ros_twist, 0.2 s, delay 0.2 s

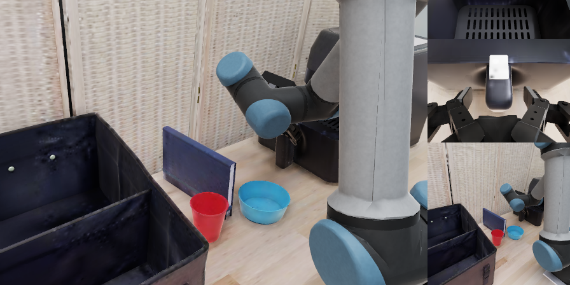R 452 -179 102, -2 -70 -72, -100 2 1, 72. Camera -119 588 567, 65 -60 -47, -65 -76 7

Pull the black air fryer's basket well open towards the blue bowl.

twist: {linear: {x: 0.002, y: 0.063, z: 0.165}, angular: {x: -0.02, y: -0.01, z: 0.01}}
gripper: {position: 0.085}
